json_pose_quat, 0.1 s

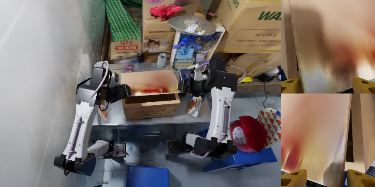R 225 -186 299, 39 52 -76, -3 -82 -58, 41. L 218 103 292, 37 -51 -78, 2 -83 56, 52. Camera -141 39 927, 49 -2 -87, -6 -100 -1
{"right": {"position": [0.225, -0.186, 0.299], "rotation": [0.294, -0.935, 0.074, -0.184], "gripper": 0.041}, "left": {"position": [0.218, 0.103, 0.292], "rotation": [0.284, 0.940, 0.065, 0.175], "gripper": 0.052}}

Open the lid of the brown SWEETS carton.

{"right": {"position": [0.230, -0.229, 0.295], "rotation": [0.281, -0.934, 0.053, -0.212], "gripper": 0.042}, "left": {"position": [0.219, 0.105, 0.287], "rotation": [0.296, 0.933, 0.076, 0.190], "gripper": 0.067}}
